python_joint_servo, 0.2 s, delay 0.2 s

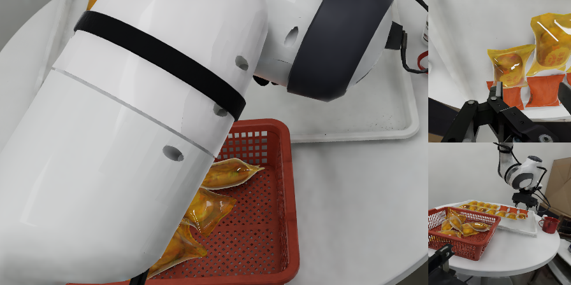R joints -25 62 17 -82 15 170 -38, 799 -151 99, 51 14 -85, -9 99 11, 69. Camera -97 -209 855, 61 21 -76, 19 -97 -12
arm.servo_j([-0.439, 1.088, 0.290, -1.428, 0.262, 2.967, -0.669])
arm.gripper.move(0.069)

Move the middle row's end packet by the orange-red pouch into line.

arm.servo_j([-0.496, 1.158, 0.351, -1.366, 0.225, 2.997, -0.696])
